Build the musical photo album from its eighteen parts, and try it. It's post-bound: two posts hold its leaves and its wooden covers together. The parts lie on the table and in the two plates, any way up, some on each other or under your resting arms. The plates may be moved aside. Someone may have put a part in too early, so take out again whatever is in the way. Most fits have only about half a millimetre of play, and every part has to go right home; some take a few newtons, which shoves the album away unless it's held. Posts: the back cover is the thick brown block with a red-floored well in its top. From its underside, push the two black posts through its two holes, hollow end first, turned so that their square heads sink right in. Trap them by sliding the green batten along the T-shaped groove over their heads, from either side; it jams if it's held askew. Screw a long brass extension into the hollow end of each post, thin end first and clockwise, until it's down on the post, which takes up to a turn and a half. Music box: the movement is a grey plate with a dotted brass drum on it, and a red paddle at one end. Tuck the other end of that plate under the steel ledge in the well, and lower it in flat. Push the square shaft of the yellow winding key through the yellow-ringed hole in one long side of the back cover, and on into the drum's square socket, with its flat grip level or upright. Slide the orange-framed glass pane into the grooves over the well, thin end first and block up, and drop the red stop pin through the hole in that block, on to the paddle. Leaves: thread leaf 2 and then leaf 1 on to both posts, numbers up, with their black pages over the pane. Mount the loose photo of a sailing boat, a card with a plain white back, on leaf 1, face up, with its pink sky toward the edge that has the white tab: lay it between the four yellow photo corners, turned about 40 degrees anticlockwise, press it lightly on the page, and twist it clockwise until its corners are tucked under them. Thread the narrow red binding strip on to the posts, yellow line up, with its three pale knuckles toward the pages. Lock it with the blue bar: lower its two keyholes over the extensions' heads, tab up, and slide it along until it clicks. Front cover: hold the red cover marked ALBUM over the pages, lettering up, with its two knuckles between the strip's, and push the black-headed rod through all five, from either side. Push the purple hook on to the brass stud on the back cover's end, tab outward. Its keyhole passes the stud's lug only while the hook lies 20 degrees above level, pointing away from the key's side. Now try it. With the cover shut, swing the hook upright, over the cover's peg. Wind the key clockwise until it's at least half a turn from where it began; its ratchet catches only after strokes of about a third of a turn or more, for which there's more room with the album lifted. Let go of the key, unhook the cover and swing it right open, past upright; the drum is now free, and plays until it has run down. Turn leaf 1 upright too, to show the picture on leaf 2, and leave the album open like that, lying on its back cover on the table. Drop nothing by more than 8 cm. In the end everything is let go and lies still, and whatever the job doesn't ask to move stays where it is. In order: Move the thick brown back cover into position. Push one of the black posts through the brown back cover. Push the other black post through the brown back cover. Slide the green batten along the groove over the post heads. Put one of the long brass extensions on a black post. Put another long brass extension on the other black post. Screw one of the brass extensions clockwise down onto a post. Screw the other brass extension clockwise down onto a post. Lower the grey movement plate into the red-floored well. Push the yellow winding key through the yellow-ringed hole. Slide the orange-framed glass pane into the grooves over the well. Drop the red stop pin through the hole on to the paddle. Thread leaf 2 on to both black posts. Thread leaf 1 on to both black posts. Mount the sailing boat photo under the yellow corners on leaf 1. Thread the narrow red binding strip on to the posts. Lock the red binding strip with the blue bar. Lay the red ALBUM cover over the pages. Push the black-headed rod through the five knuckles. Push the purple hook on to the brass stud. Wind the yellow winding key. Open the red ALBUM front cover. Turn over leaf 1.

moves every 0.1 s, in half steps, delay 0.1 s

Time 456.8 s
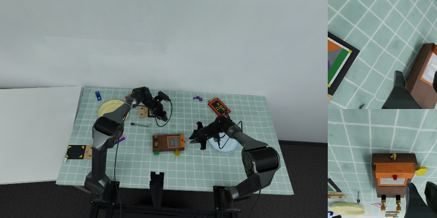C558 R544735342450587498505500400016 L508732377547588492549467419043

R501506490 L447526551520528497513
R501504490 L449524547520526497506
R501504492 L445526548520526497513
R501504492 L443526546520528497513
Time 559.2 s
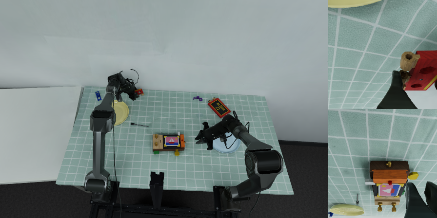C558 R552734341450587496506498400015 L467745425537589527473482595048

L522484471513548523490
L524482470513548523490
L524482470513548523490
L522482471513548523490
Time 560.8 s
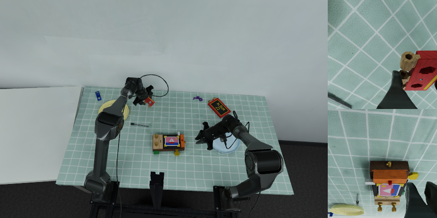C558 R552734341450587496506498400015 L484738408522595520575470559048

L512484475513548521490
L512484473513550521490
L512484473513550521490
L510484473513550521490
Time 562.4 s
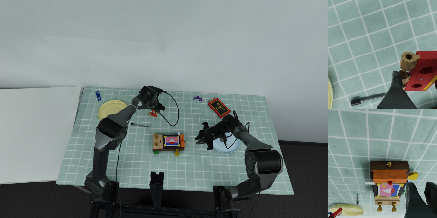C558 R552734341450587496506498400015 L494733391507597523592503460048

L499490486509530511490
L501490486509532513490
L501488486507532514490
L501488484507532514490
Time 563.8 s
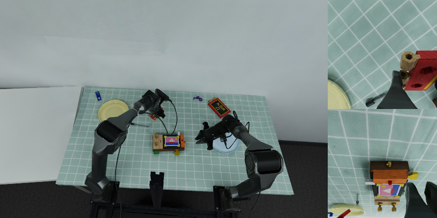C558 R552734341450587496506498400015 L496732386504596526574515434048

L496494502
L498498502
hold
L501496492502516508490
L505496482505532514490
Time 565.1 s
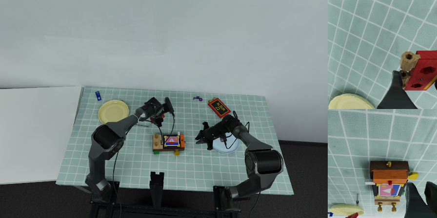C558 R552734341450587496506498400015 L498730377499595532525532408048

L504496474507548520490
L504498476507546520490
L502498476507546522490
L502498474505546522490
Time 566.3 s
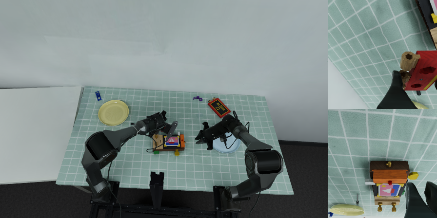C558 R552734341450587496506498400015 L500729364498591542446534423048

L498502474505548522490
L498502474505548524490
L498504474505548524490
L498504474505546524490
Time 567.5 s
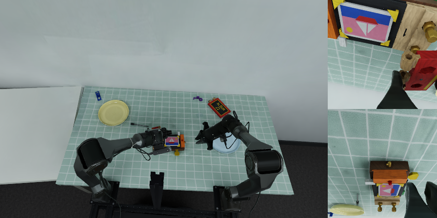C558 R552734341450587496506498400015 L500731351502587549401510488048

L495512486505526514490
L495514490503520512490
L496516494502512508490
L498518496500508504490
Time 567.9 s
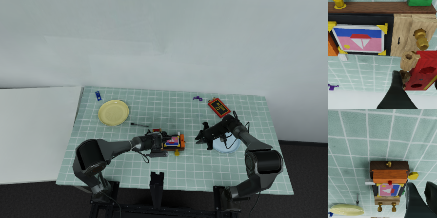C558 R552734341450587496506498400015 L500732349504587550400503502048

L496516498
L496516498
L496516500
L494516500
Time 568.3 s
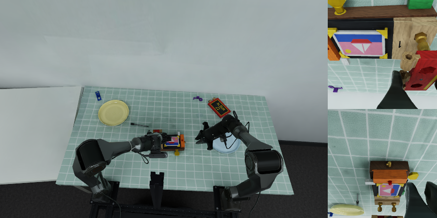C558 R552734341450587496506498400015 L501734348506586550400504505048

L494516500
L492516500
L492514500
L492514500
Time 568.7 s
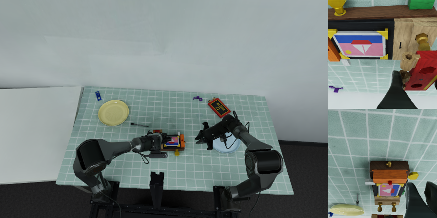C558 R552734341450587496506498400015 L501734349506586550400504505048

L492512500
L492512500
L492512500
L492512500
L492512500
L492510500
L494506500
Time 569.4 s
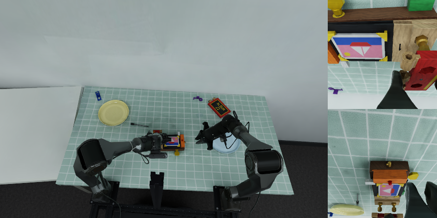C558 R552734341450587496506498400015 L501735348505586550400503505048

L496504500
L496502502
L496502502
hold
hold
hold
hold
L496500500500498502490
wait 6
L498502500502498502490
L498504498
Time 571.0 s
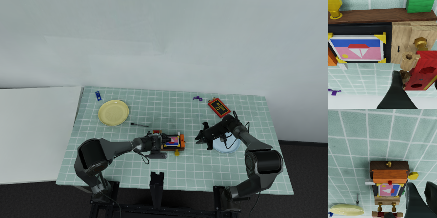C558 R552734341450587496506498400015 L500736349504587550400502505048

L498504498502498502490
L500504496502498502490
L500506494
L500506494
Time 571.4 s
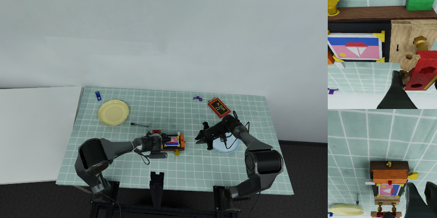C558 R552734341450587496506498400015 L500736349503586551400502502048

L502504494
L502502494
L502502494
L502502494
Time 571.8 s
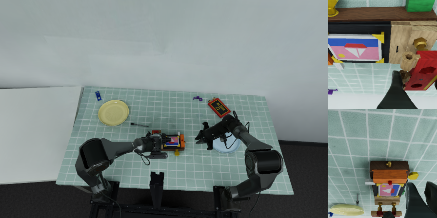C558 R552734341450587496506498400015 L500737349502586552400501502048

L502502494
L502502494
L502502494
L502502496
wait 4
L500504498
L500506498
L500508498
L502508500
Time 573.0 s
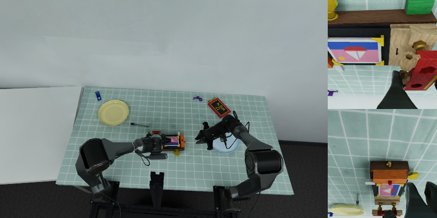C558 R552734341450587496506498400015 L500737348502586551400501503048

L504508500
L504508498
L504506498
L502506500
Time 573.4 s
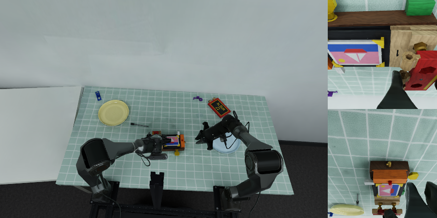C558 R552734341450587496506498400015 L500738348502586552400500502048

L502504500
L502504500
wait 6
L500504500
L498510500
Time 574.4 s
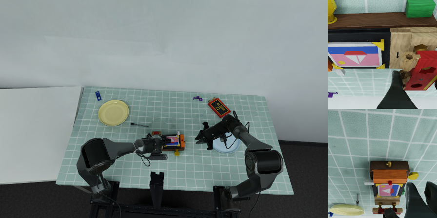C558 R552734341450587496506498400015 L500739348502586551400500503048

L498512500500498502490
L498514500
L498512500
L500512500
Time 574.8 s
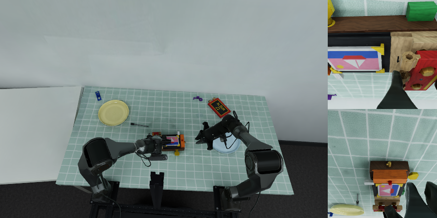C558 R552734341450587496506498400015 L500741348501586551400500502048

L500512500
L500512500
L500510500
L500510500
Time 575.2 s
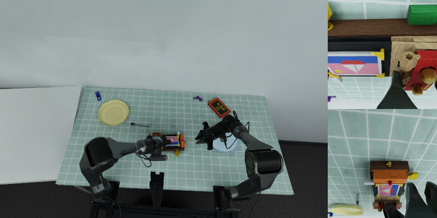C558 R552734341450587496506498400015 L500743348501586551400500502048

L500508500
L500508500
L500506500
L500504498
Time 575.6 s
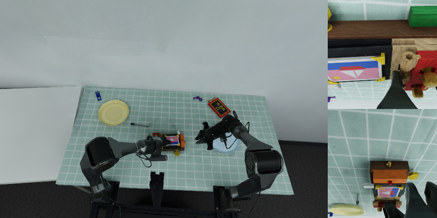C558 R552734341450587496506498400015 L500743348501586552400501502048

L498504498
L498504498
L500504498
L500504498
L500504498
L500504498
L500504498
L500504498
L500504498
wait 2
L500502500
L500500500
L500498500500500500514
L500500500500500500508
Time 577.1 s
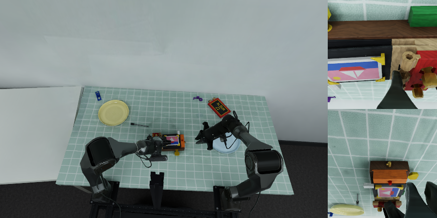C558 R552734341450587496506498400015 L500744348501586552400500502050

hold
L504492502
L504490502
L504490502
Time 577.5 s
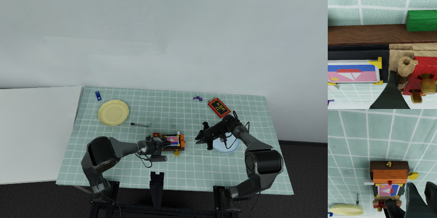C558 R552734341450587496506498400015 L499745348500586551400499502056

L506490502
L506488504
L506488504
L505468492
L505448480
L502430476502492494500
L499420480499484490500
L500434506499470482500
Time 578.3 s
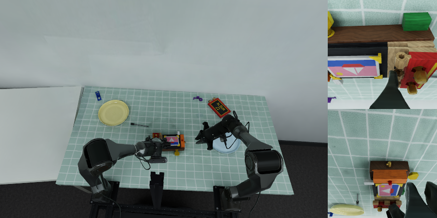C558 R552734341450587496506498400015 L499740345499586551400499501056

L502450528499462478500
L501466542500456474500
L497472550500450474500
L493478555498448474495
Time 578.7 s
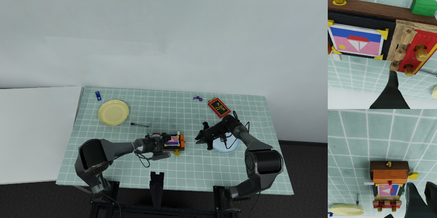C558 R552734341450587496506498400015 L499735348498586551402508483056

L493480555498448474495
L491480555500448472500
L489480555500450472500
L488480557500450472500
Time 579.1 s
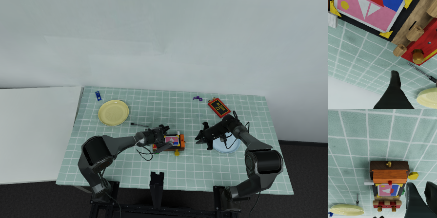C558 R552734341450587496506498400015 L497734357495587549411519458051

L490480557500450472500
L490480557502450472495
L488480559502450472495
L484480559502450472500
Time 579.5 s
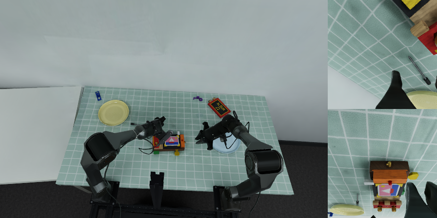C558 R552734341450587496506498400015 L494734365492588547428528437048

L482480559502450472500
L480480559504450472500
L480480559504450472500
L478480560506450472495
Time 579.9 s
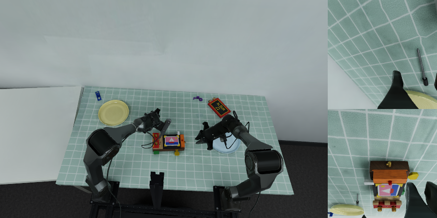C558 R552734341450587496506498400015 L490735374489589545450535421047

L476480562506450470495
L472480562506450470500
L472480562508450469500
L470480562508450471500
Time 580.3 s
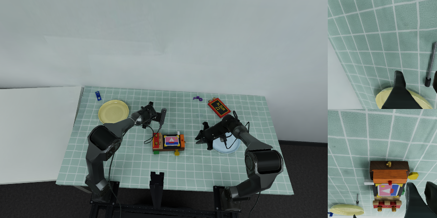C558 R552734341450587496506498400015 L484735382488589543477540411043

L470480562508450471500
L466478562510450471495
L464478560510450471495
L460478561510450469500
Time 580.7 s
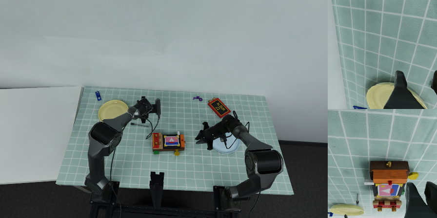C558 R552734341450587496506498400015 L476736391486590542509543410038

L460478561510452469500
L456480561512452471500
L454480559512452471500
L452478559514450471500
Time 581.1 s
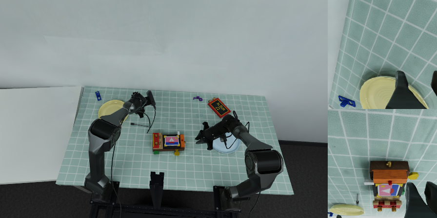C558 R552734341450587496506498400015 L469737398485590541533543416038

L450478559514450471500
L447478557514450473494
L445478558514450473494
L441478556514450473500
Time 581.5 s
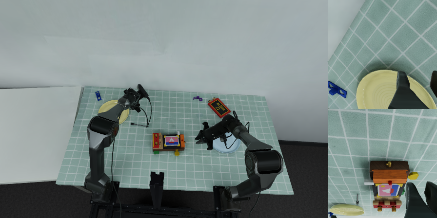C558 R552734341450587496506498400015 L460739405484590540559541430034

L439478554516452473500
L437478552516452473500
L435478550516452473500
L433478548518450473495
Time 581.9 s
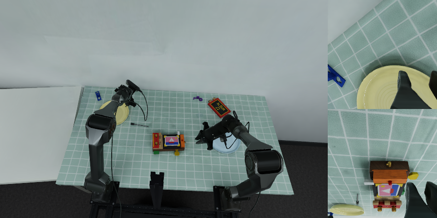C558 R552734341450587496506498400015 L449740412484591539579536450033

L429478549518450475495
L427478547518450475500
L425478545518452475500
L423478543520452475500
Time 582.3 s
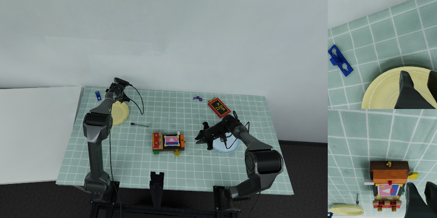C558 R552734341450587496506498400015 L437743416483590539592529475029

L422478541520452475500
L420478539521452477500
L418478537521452477500
L420476533521454479494
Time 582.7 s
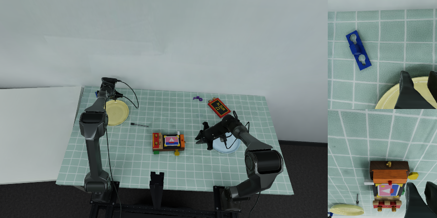C558 R552734341450587496506498400015 L423745421482590539598518505029

L428476529521458481494
L441472526519466485500
L453470525517472487500
L459468523517478489500
